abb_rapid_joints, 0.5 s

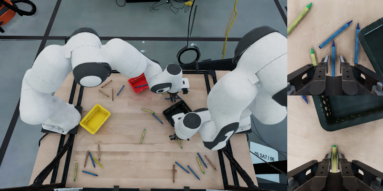R joints 18 14 2 -171 8 184 42, -103 -190 22, 0 0 -100, 31 -95 0, 12. L joints 15 42 1 -107 -5 156 -30, 154 -172 23, 1 -12 -99, -100 -4 0, 21. Camera -312 4 1016, 44 1 -90, 1 -100 -1
T_ROB_R: MoveAbsJ [18.0,13.6,2.4,-170.7,7.7,184.0,41.7], vmax, fine, tool0;
T_ROB_R: g_MoveTo 11.7;
T_ROB_L: MoveAbsJ [14.9,42.2,1.2,-107.3,-4.9,156.0,-29.7], vmax, fine, tool0;
T_ROB_L: g_MoveTo 21.2;

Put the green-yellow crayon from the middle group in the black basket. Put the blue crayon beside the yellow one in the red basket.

T_ROB_R: MoveAbsJ [25.3,5.6,-5.4,-172.0,5.0,176.5,46.1], vmax, fine, tool0;
T_ROB_R: g_MoveTo 0.5;
T_ROB_L: MoveAbsJ [14.9,41.2,1.3,-107.9,-4.9,155.6,-29.7], vmax, fine, tool0;
T_ROB_L: g_MoveTo 0.0;
